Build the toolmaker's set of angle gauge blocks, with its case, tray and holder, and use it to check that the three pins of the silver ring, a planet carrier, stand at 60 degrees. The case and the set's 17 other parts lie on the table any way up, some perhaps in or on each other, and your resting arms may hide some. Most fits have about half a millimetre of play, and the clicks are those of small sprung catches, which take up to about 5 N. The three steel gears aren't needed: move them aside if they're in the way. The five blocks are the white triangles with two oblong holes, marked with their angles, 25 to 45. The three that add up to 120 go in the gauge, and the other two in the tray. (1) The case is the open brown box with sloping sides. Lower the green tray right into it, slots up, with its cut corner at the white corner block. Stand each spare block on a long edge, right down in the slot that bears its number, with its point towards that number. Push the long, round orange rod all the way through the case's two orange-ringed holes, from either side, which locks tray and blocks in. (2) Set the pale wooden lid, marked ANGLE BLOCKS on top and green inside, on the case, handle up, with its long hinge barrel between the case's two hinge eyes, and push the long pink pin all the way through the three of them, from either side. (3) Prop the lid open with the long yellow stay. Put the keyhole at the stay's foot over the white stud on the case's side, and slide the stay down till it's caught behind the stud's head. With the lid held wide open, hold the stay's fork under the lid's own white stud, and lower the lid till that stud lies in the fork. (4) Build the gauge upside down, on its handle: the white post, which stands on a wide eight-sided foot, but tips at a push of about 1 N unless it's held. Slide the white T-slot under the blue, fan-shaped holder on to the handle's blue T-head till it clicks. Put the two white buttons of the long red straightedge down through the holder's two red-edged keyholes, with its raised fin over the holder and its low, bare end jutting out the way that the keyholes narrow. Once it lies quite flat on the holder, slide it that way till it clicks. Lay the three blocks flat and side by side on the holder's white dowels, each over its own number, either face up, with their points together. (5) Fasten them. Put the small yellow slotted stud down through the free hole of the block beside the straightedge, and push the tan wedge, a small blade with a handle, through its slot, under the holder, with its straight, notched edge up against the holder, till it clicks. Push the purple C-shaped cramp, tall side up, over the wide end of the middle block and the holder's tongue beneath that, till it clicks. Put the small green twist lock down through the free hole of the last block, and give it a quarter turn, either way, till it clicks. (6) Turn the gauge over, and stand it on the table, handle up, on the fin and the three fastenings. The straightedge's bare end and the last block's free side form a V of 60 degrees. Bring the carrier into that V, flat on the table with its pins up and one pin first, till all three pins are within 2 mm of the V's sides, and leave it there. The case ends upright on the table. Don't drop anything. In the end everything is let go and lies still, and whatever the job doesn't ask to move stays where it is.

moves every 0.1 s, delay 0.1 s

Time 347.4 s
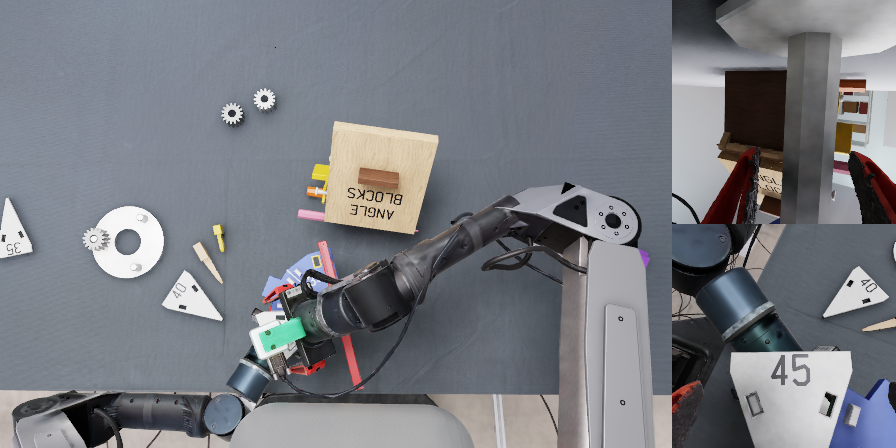C584 R479702234441577476463501593098 L485732251547532582413503549048

L494496490
L492499489
L492499489
L493499490
L494499491
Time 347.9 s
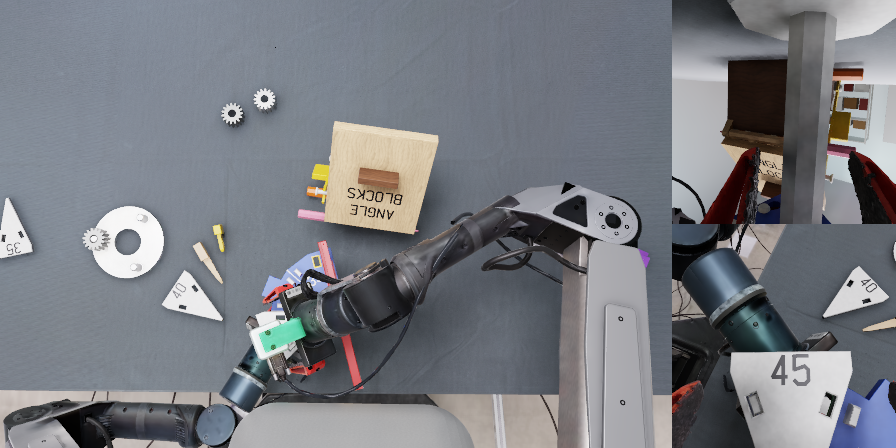C584 R479702234441577476463501593098 L483729247547531582413503549048

L495499492
L495499492
L495500493
L496501494
L496500494
